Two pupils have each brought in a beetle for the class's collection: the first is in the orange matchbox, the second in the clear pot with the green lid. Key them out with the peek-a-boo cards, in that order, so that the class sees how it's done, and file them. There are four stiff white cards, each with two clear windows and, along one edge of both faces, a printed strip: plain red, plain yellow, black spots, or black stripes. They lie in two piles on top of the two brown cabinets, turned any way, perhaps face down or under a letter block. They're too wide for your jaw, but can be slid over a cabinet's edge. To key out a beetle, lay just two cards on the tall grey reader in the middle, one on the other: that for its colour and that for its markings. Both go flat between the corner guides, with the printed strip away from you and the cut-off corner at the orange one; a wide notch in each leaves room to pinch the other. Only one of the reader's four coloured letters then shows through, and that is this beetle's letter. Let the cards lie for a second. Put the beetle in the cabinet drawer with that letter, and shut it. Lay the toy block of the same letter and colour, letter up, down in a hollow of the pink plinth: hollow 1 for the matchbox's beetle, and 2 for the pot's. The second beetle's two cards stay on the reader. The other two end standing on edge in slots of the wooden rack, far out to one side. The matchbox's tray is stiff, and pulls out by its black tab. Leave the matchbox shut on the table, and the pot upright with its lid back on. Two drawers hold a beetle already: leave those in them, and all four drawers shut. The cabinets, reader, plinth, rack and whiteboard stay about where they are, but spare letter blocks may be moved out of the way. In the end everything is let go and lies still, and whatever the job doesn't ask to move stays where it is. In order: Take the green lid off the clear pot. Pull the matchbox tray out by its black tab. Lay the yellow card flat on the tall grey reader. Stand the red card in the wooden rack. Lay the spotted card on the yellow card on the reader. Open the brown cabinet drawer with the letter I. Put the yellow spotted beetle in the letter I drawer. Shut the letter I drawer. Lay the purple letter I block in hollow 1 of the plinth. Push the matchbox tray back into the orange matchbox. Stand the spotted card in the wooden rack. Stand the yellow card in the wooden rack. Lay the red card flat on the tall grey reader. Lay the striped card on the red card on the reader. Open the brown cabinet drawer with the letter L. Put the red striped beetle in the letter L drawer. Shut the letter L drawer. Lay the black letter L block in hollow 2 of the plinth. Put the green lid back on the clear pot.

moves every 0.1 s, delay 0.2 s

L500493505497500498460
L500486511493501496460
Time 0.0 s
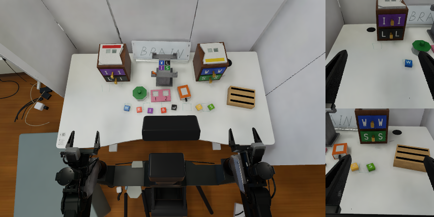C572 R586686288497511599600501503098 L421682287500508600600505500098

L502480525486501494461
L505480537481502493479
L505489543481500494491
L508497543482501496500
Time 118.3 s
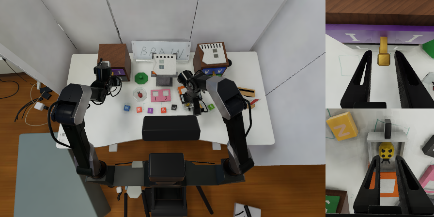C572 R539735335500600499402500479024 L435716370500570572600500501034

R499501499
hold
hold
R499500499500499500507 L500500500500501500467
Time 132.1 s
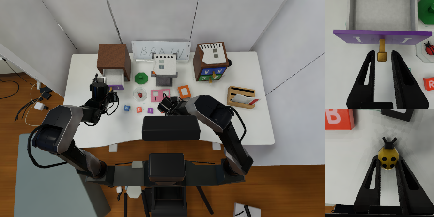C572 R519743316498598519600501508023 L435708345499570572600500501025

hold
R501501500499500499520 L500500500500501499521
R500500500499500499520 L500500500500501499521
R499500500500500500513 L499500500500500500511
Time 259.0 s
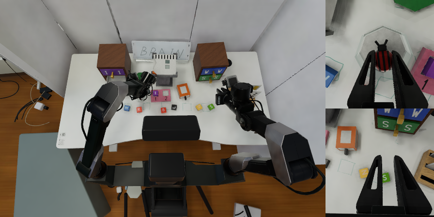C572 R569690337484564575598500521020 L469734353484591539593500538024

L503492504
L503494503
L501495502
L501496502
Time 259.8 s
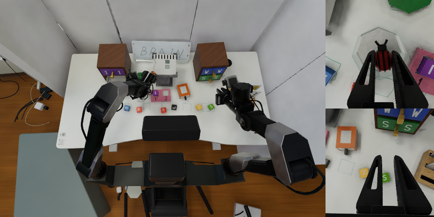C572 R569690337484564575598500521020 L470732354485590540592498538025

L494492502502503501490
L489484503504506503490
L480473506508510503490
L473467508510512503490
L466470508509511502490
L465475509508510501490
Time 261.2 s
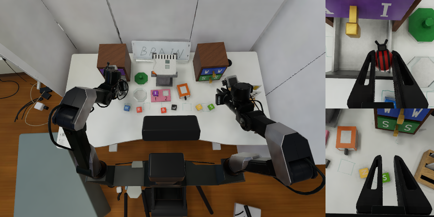C572 R569690337484564575598500521020 L443717362499575567600499502025

L498522507
L499521508
L498518505
L498514505
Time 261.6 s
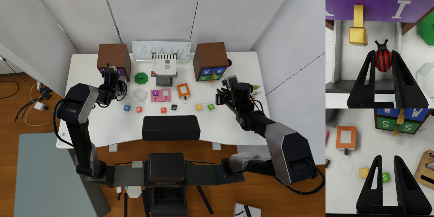C572 R569690337484564575598500521020 L441725365499575566600500502025

L498512505
L499510505
L499507502
L499507502
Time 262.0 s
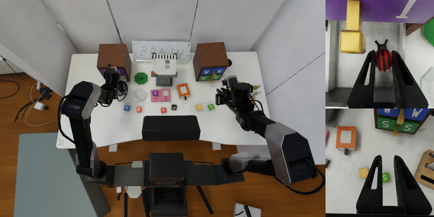C572 R569690337484564575598500521020 L440729367499575566600500502025

L499507504
L499509504
L499509503
L499506502
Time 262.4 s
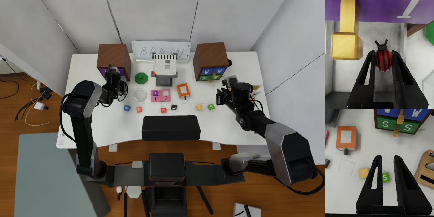C572 R569690337484564575598500521020 L440731367499575566600500502025

L498503501
L498501501
hold
hold
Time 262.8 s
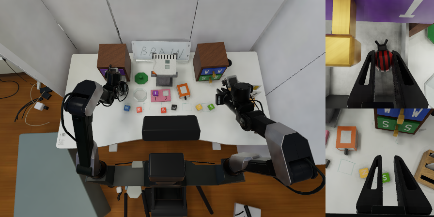C572 R569690337484564575598500521020 L440732368499575566600500502025

hold
hold
hold
hold
hold
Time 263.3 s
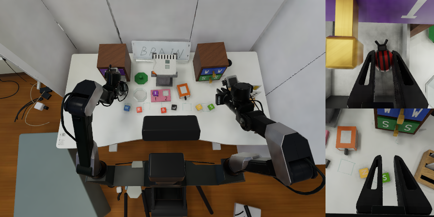C572 R569690337484564575598500521020 L440733368499575566600500501025

R500500500500500500530 L500500500501501499514
R500500500500500500530 L500500500501501499512
R500500500500500500517 L499501499499500500508
hold
hold
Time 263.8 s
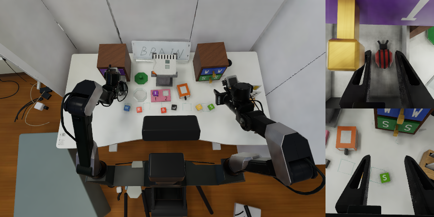C572 R569690337484564575598500521049 L440732368500575566600500501035

hold
hold
R490509505496502502500 L500492496
R480517510493504503500 L501483491
R472525511491504502500 L501476489
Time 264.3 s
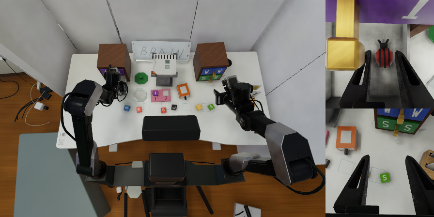C572 R570690337485564575598501520050 L440733368500575566600500501035

R470529509490505501500 L501472490
R469530509490505501500 L502471490
R479522506493502500500 L502479493
R479522504495502499500 L499483489503499500500
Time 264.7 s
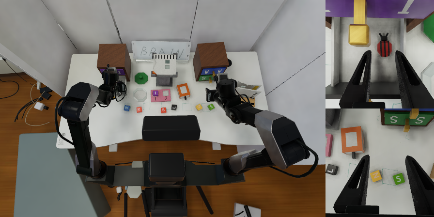C572 R561698341489571570599507510050 L440726364500576565600500500035

R474523502495505499500 L496485483505500501500
R468528502494504499500 L496485478505501501500
R478522501495502499500 L497486486504500501500
R479522498496502498500 L495498483506500500500
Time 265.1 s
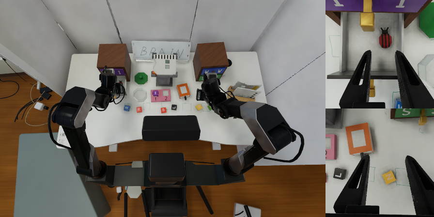C572 R552705343493575566600508502050 L439720359499574568600501500035

R474523497497505498500 L492508477508501499500
R467527496497504498500 L488519467506500500500
R478523496497501498500 L491515477503500500500
R479522494498501497500 L495519487
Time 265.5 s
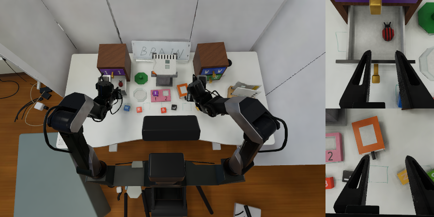C572 R543713343498577563600507495050 L437718352500565576600500500035

R475523492499504497500 L497520496500499500500
R468527489499503497500 L498525495
R479522492498501497500 L499522494498499499500
R480522490499501498500 L499514505
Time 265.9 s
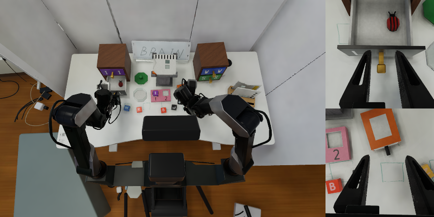C572 R534720341503578562599505489050 L435724349500562578600500500035

R477522488502503498500 L499507516498500500500
R471526484502502497500 L499501524
R480521488 L499499517
R486522491500500498500 L499499523
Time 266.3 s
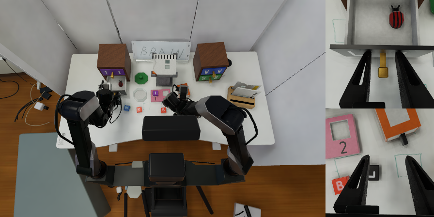C572 R525728337508577563599503484050 L435728352500564577600500500035

R488523493 L500500530
R491519494 L500499525
R495511495 L500499521
R498503499 L500500520
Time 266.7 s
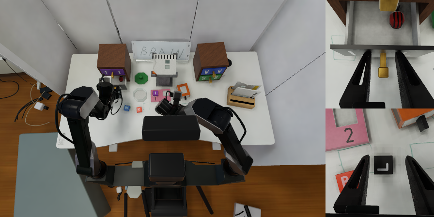C572 R520737333510577563599500484050 L434728362500564577600500500035

R498500500 L500500521
R498500500 L500500517
L500500514
L500500512
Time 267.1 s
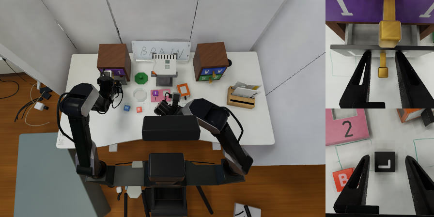C572 R520737333511577563599500484050 L434728368500564577600500500035

L500500510
L500500509
L499500509
L500500509
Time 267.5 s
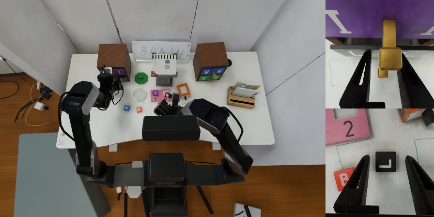C572 R519737333510577563599500484050 L434728372500564577600500500035

L500500507
L500500504
L500499504
L500498504
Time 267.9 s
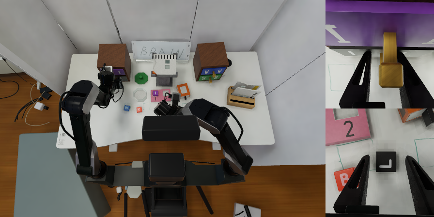C572 R519737333510577563599500484050 L434729374500565576600500500035

L500498504
L500497504
L500497504
L500497504
L500497504
R500504499501499500500 L500492493501500500509
R501509499500498499500 L501487483501500500509
R503516498 L507487471501500501506
R504519499 L513488466501500502500
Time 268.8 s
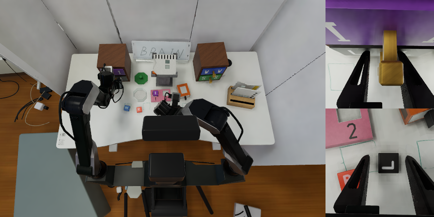C572 R519737334509576565599502484050 L434728372500565576600500500041

R504518499 L516492468
R504512498 L525495484500502501500
R503507498 L534497498500503501500
R502503499 L536499503499505500500
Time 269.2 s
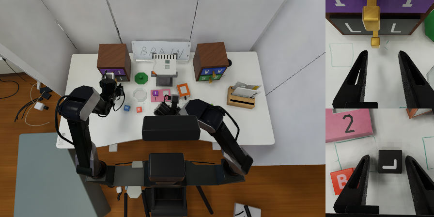C572 R518742333509576565599501485050 L438725362498564577600503500044

R502502499 L535503505497504499500
R502502499 L536506507495502498500
R502502499 L535506508496502498500
R502502499 L533510511495499498500
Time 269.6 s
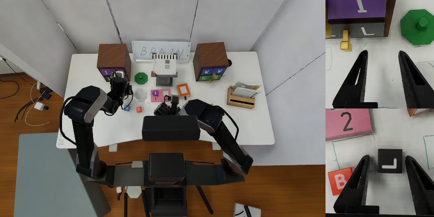C572 R519743333509576564599501485050 L451724363501565576600503496044

R502501499 L532515514493496498500
L529515514494497498500
L520514517497498499500
L511513520499497500500
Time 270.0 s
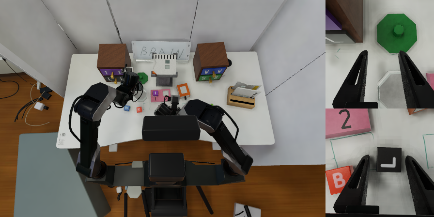C572 R519743333509576564599500486050 L463726369502570572600499498044

L507511519499497501500
L506511515499498501500
L505509512
L502507506
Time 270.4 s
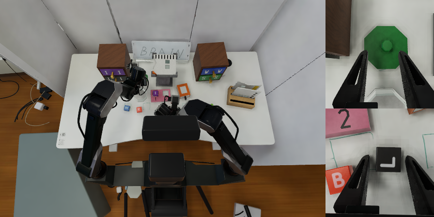C572 R519743333509576564599500486050 L468729377500570571600499501044

L501508503499498500500
L501508503
L501509503
L500509503500499501500
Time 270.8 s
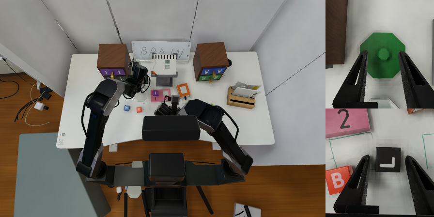C572 R519744333509576564599500486050 L469731380499570571600499502044

L500509503
L501509503
L500506502
L499504500
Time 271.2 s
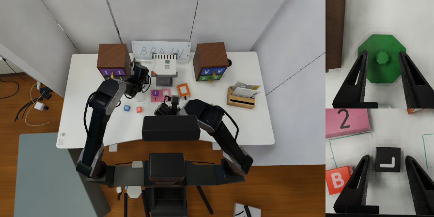C572 R519744333509576564599500486050 L470734381499570571600500502044

L499502499
hold
hold
R500500500500500500460
R500500500500500500460
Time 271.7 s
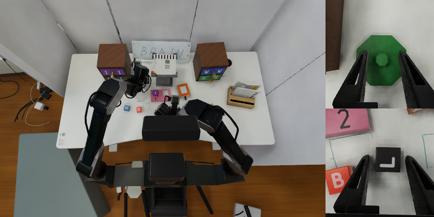C572 R519744333509576564599500486050 L470735382498570571600500502044

R500500500500500500465
R500500500500500500472
R500500500500500500472
R500500500500500500472
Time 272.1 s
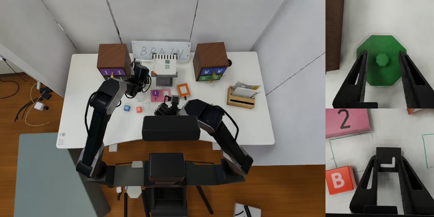C572 R519743333509576564599500486029 L470735382498570571600500502044

R498492500 L500503500
R497484499 L501506500
R493474508500497501490 L500515500
R489467517500495501490 L500521499
R484473527500494501490 L499517498
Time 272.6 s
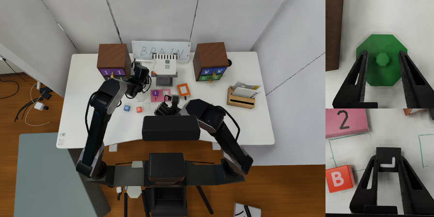C572 R519740333509577563599498488029 L470736382498570572600500503044

R482483533501493501490 L499510498
R484491529501494500490 L500502500
R487500525500496500490
R488504522500497501490
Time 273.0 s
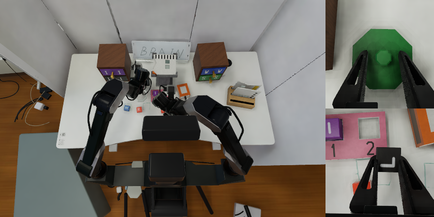C572 R513732342503577564600498497029 L470741382498570571600500503044

R491505520501497501490
R492505515
R493504513501499501490
R494502509
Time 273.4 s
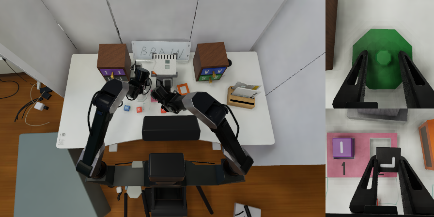C572 R509732350499577564600499502029 L470741382498570571600500503044

R498505505
R498507502
R499508502500499500490
R499508502
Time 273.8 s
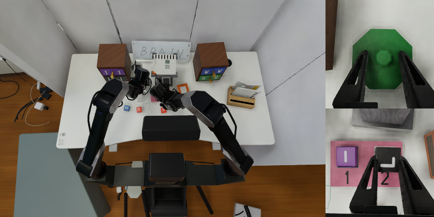C572 R507733353498576565600499503029 L470741382498570571600500503044

R500508502
R500508501
R500505500
R500503500
